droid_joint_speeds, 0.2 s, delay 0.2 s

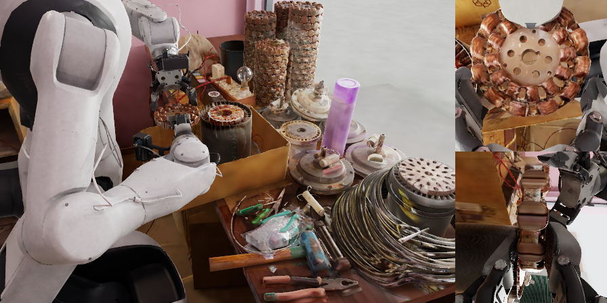R joints -109 -42 74 -122 -154 6 -44, 222 -39 201, 16 98 -10, 3 9 100, 27. L joints 23 -30 -5 -128 32 -30 -31, 234 26 209, -11 -73 -68, -99 15 -1, 106. Camera -19 -911 720, 33 75 -57, 91 -41 -1

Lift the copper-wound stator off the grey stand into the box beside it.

[-0.02, 0.04, 0.01, -0.07, -0.08, -0.10, 0.07, 1.00, -0.06, 0.24, -0.03, 0.00, -0.09, -0.19, 0.00, 0.00]
